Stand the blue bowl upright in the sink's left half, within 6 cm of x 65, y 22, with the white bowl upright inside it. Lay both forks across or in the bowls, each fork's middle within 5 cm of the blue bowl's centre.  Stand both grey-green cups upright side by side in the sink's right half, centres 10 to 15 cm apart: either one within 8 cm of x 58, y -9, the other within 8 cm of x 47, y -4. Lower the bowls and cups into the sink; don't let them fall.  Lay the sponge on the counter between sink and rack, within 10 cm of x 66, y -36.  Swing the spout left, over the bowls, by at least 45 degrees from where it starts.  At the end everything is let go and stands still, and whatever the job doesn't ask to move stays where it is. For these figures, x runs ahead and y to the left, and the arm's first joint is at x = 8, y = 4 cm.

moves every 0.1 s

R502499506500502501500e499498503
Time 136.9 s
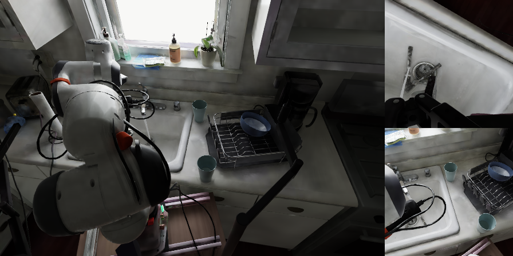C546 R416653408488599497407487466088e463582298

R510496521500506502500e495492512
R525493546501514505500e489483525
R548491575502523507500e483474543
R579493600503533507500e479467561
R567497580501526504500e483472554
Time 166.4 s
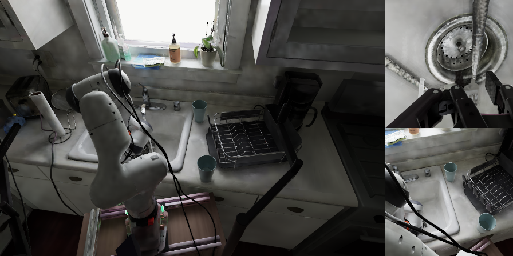C546 R417764464505597525418490557032e418607403

R496528512
R496523510
R495519509
R495514507
R495511506
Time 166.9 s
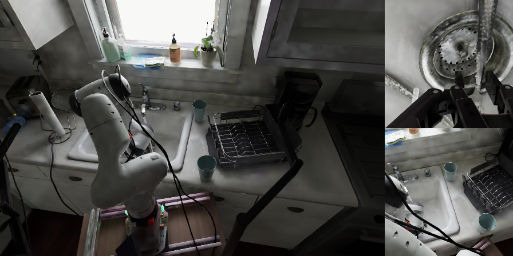C546 R418771466506597525418490557032e416614407

R495507504501499502468
R495504503501500502468
R495502502501500502472
R496501501500499502483
R496501501500499502489
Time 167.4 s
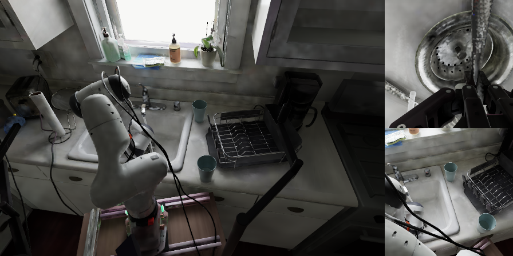C546 R417772467505597525418489557011e416616407

R497501501500499502490
R498501501500500501490
hold
hold
hold
hold
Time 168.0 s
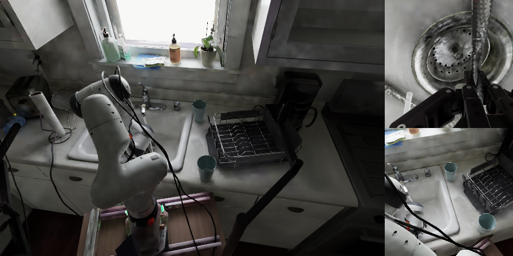C546 R416772467504597526418488556011e416616407

R500493497
R500485495
R500472491
R499460488
R501456485
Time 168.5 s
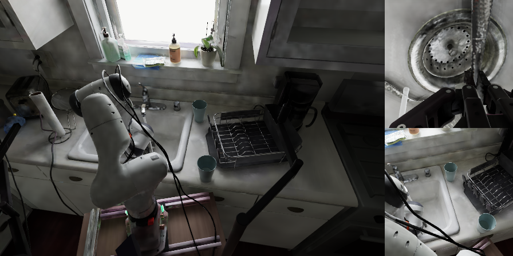C546 R415769468503596527418487556011e417614406

R502457483
R505468482
R505478483498500498490
R505485485498500498490
R506490487498500498490
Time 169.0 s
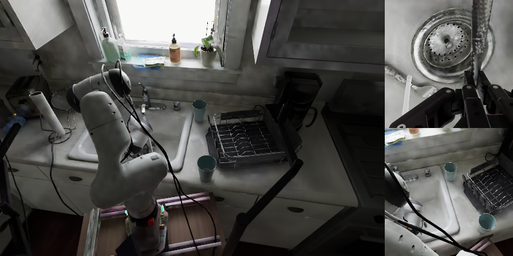C546 R415762466502596527418486556011e419606403

R505491489498500498490
R505490490498500498490
R504490491
R503491494
R501494496
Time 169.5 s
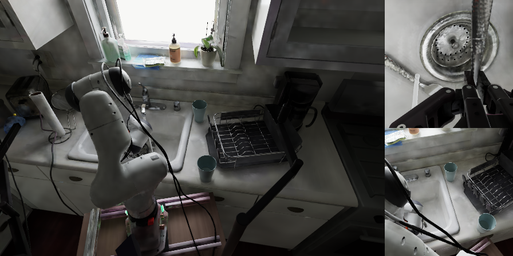C546 R416759464503597526418488556011e420604401

R500498498
hold
R500503501
R500503502
R500503502
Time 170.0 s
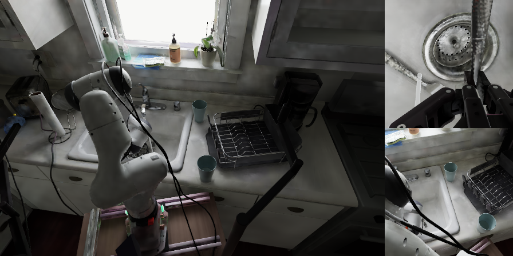C546 R416759463503597525418488556011e420603401

R500503502
R500503502
R499503502
R499503502
R499503502
R499503502
R499502503
R499502503
R499501503
R499501502
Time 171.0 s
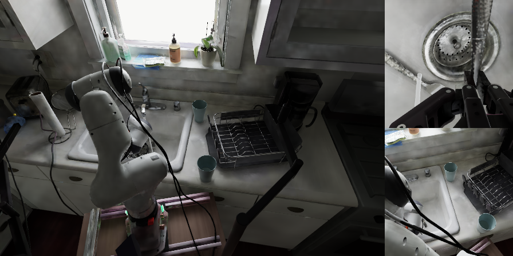C546 R416759464504597525418489556011e420603401

hold
hold
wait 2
R490494497500498500490
R481488494499495501490
R472482491499492501490
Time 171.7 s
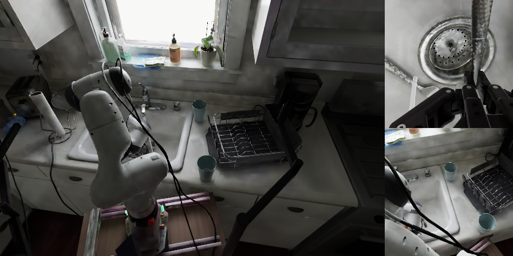C546 R413759463502597525417488554011e420603401

R468476489499489500490
R470471490499488499490
R472469490498487498490
R473469493498487498490
R474470496498486498490
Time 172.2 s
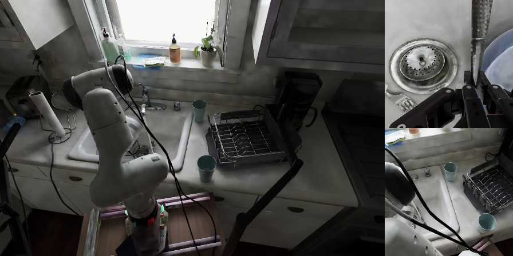C546 R398753461496597524410486542011e424598398

R475473503498485498490
R475476510498485498490
R476481520498484498490
R476485528498485498490
R475489533498485498490
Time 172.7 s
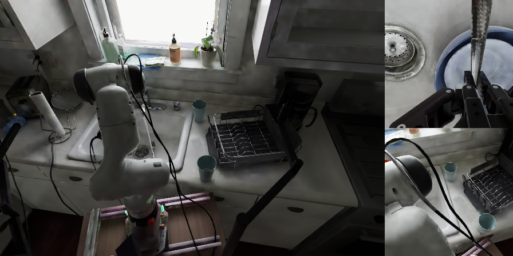C546 R387745467492597522404487525011e433595400

R480495527498488498490
R479501525497488499490
R479505525496488499490
R481514523496489499490
R483520521497491499490
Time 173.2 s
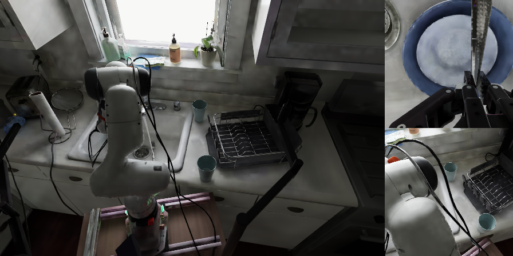C546 R380743478490597520402487512011e438600404

R488522514497493499490
R492525506497496499490
R495524501497497499490
R498521498497498499490
R499518497498498498490
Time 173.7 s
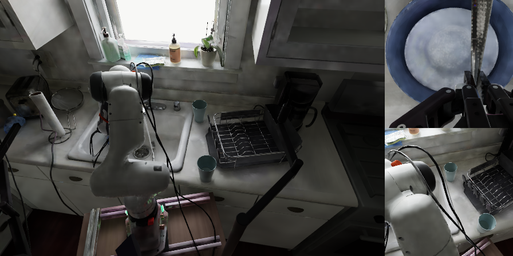C546 R377750481489598518401487509011e437607409

R499516498
R500514498
R500514499
R500514499
R500513499
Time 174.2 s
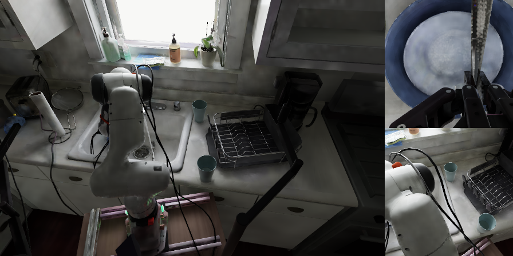C546 R377753480489598517401487510011e437609411

R499510499
R499507499
R499505499
R500504499
R499503498
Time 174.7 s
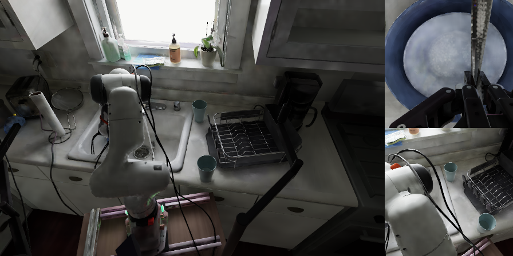C546 R377755480490598517401488508011e435610411

R499502498
R499501499
R500501499
hold
hold
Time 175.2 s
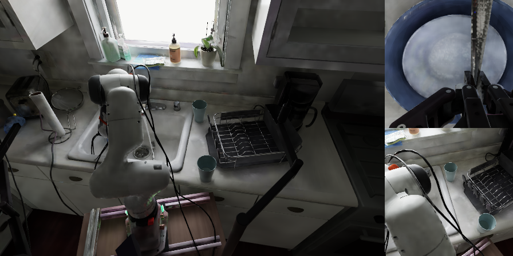C546 R377755480490598518401489507011e434610411

hold
R500500499499500501514
R501500499500500501512
R500500499500500500511
hold
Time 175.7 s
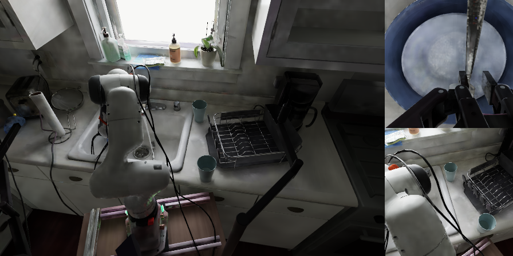C546 R377755480490598518401488508023e434610411

hold
hold
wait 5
R502486498
R504473496
R511465488500500500518
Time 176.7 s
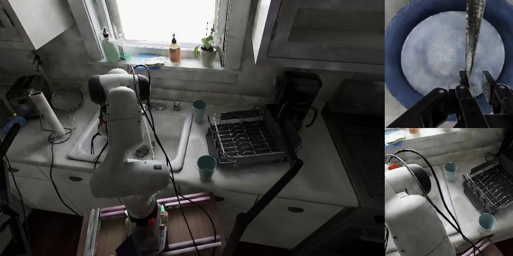C546 R376754481489598518401488507024e435609410

R518459479499499499518
R529466467499498498514
R536474458498497497500
R539481452498496497500
R532486459499497498500
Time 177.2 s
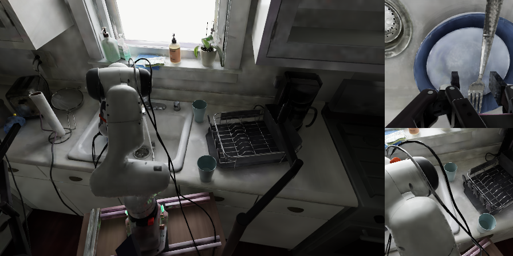C546 R384746472491598517401490506040e439599404

R533488461500496498500
R534488462501496498500
R537488460501496498500
R532488466502496498500
R532488465502496498500
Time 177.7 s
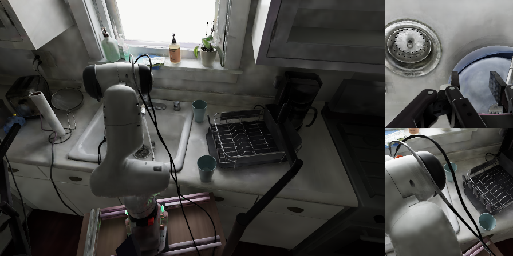C546 R395746459492598516400491502040e441593399

R533488464502496498500
R534489461501497498500
R528489467501498498500
R528489471501498498500
R528491474502497498500
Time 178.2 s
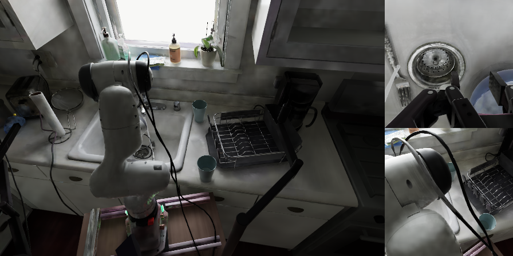C546 R407746448493598516400493497040e441588394

R532494477502497497500
R534498478502497497500
R535501485501497497500
R535504490501497498500
R534509499501497498500
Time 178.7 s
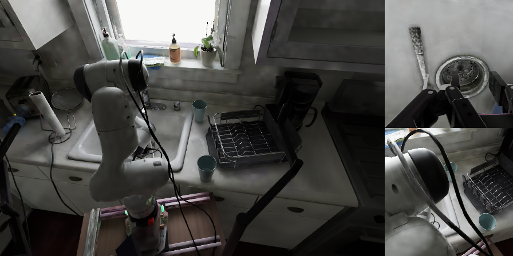C546 R420747443495598517400496493040e439588393

R534514505501496498500
R531520512500495498500
R527523517500494498500
R523522522501494498500
R521521524501495499500
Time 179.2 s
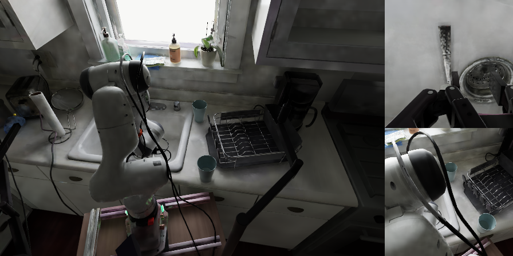C546 R431752446497598517400499490040e439592397

R518518521501495499500
R515515518501496500500
R511513516500496500500
R508511514500496500500
R506509513500497500500
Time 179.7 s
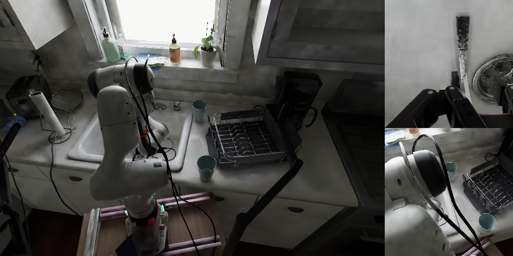C546 R436756450498598518401500488040e441596402

R506509513
R505508512
R505508511500497499500
R504507509500497499500
R504506507500497499500
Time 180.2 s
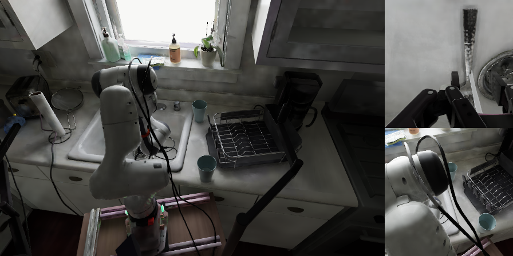C546 R437758453497598518401500487040e443598404

R502504505
R502503504
R502503504
R502503504
R502503504
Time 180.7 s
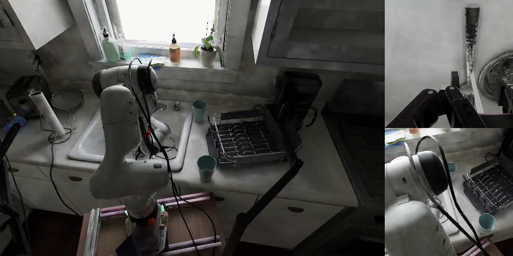C546 R438758453497598518401500486040e443599405

R501502503
R500502501
R500501500
hold
hold
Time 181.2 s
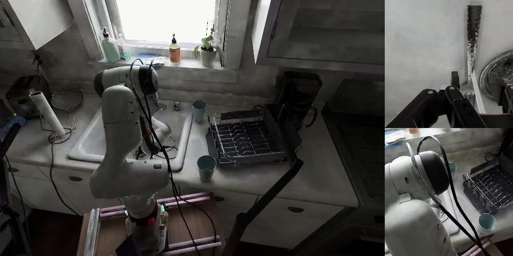C546 R438759454497598518401500485040e444600405

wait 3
R500501500
R500504501
R499507502
R499510502
R498512503
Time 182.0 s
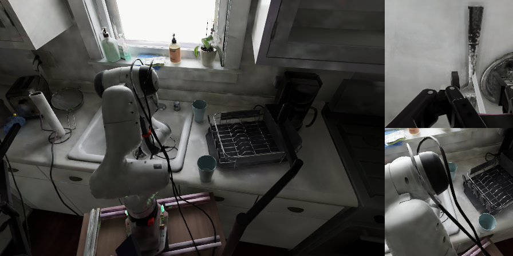C546 R438760454498598517401500485040e444601406

R497513504
R497513504
R497512505
R497512505
R496512506
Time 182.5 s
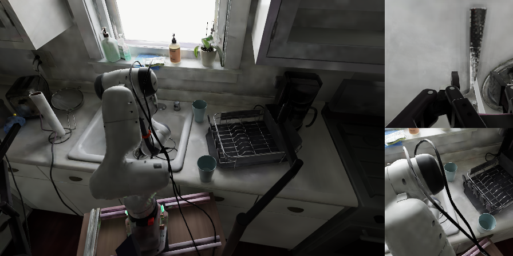C546 R438764454499599516401501484040e442604408

R497511506501500501500
R497511506
R497511506
R497511505
R496510504
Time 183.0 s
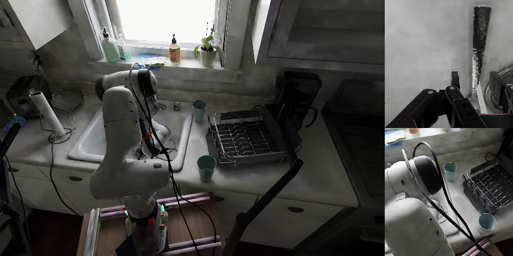C546 R438768455499599516401502484040e441607410

R496510504
R496511505
R496510505
R496509505
R497508504
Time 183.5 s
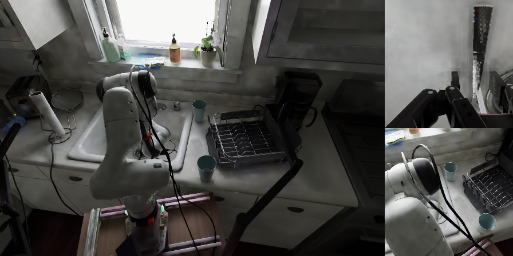C546 R437771455499599515401501484040e440610412

R497507504
R498507504
R499507505
R499507505
R499507505
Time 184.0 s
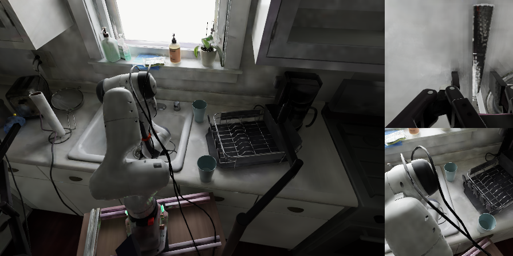C546 R437772456498599516401501484040e439612412

R499509504
R499511504
R499513504
R500500500500500500500
hold
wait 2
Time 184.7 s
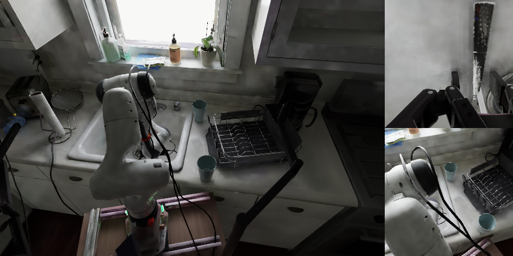C546 R437772456498599516401501484040e439612412

R500500500500500500460
R500500500500500500460
R500500499500500500464
R499501498500500500474
R498501498500500500483
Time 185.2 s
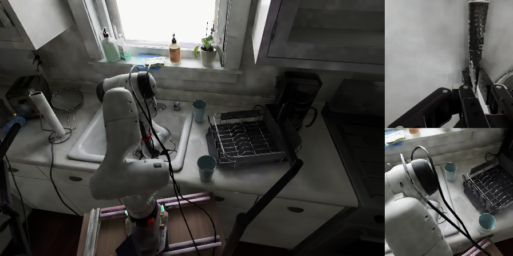C546 R437772457498599516401501484016e439612412

R499501498500501500484
R499501498500501500484
R499501498
R499501498
R499501498
R499501498
R500493496
R500486495
R500473493
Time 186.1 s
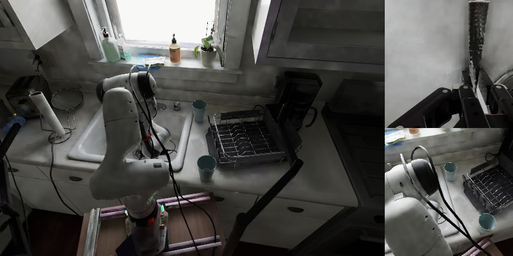C546 R437772456498599516401501484016e440611412

R501460491
R503455492
R505454492
R507464492
R506475492
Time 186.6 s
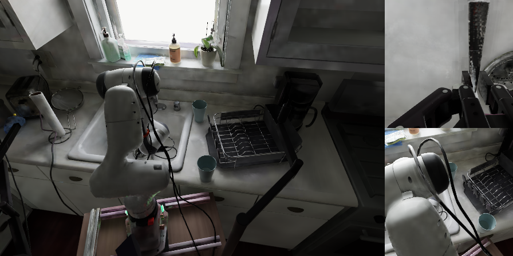C546 R436762455498599516401501485016e445602407

R505483493
R503489495e509489492
R503490496
R504490499
R505491503
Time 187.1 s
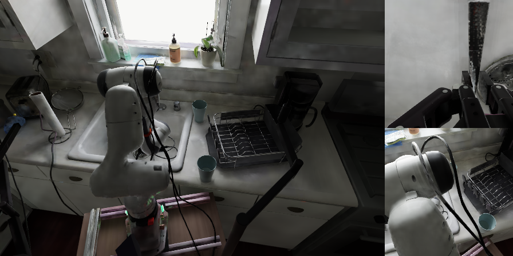C546 R437760453498599516401501483016e447600405

R502493503
R499496501
R498499499
R498501498
R500502498
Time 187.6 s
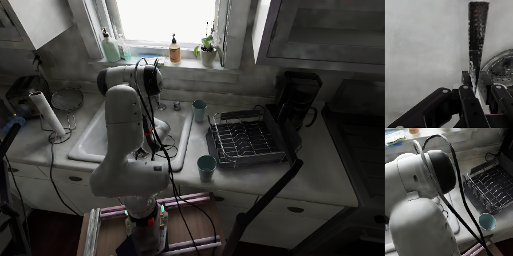C546 R437758454499599517401501485016e448598404

R500502498
R500502499
R500502499
R501502499
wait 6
R497490495
R494478490499501500490
R488457480499502500490e522460460
R485437473499504500490
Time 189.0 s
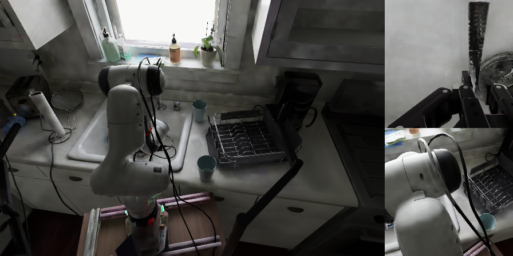C546 R434755451498599515401500486016e450595401

R481423470500505499490
R479417468499505498490
R487437472499502497490
R487451478499502496490
R485463486499502497490
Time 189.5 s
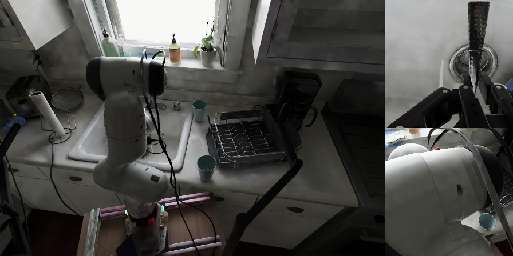C546 R425734445498599514400499493016e454579381

R477473498499503498490
R471479508499503498490
R469490518499503498490
R465498528499504499490
R460504535499505500490
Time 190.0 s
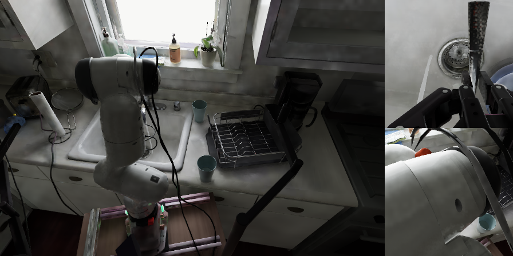C546 R416728447500599513400501497016e451577377

R464507531499504501490
R465514533499503501490
R467519535499503500490
R465522539499503500490
R469520534499503500490
